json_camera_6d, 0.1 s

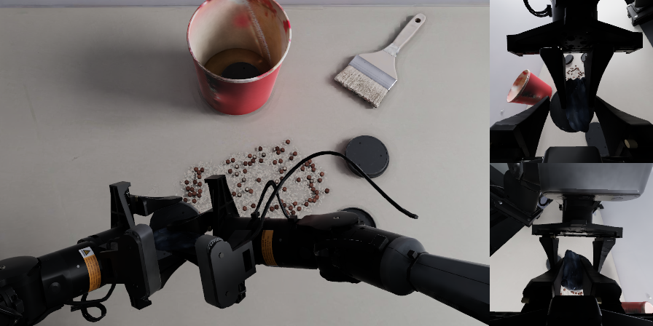R -85 99 700, -87 4 50, -15 -97 -19, 26. L -93 90 719, 73 -22 65, 13 97 19, 73. Camera 850, -1 -40 -92
{"right": {"position": [-0.085, 0.099, 0.700], "rotation": [-0.476, 0.242, -0.845, -0.153, -0.970, -0.191], "gripper": 0.026}, "left": {"position": [-0.093, 0.090, 0.719], "rotation": [0.674, 0.055, -0.736, 0.127, 0.974, 0.190], "gripper": 0.073}}

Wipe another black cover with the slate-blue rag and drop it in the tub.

{"right": {"position": [-0.059, 0.088, 0.699], "rotation": [-0.488, 0.231, -0.842, -0.132, -0.973, -0.190], "gripper": 0.000}, "left": {"position": [-0.097, 0.089, 0.721], "rotation": [0.687, 0.051, -0.725, 0.130, 0.973, 0.192], "gripper": 0.032}}
